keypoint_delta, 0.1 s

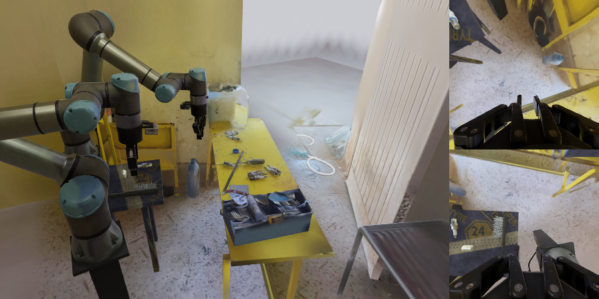R -310 554 798, -6 100 -2, 26 0 -97, 36. L -120 652 1230, 0 100 0, 25 0 97, 26. Camera 728, 0 51 86, 100 0 0

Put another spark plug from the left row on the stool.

R540487471499499503501499494 L568500540503500495495500507
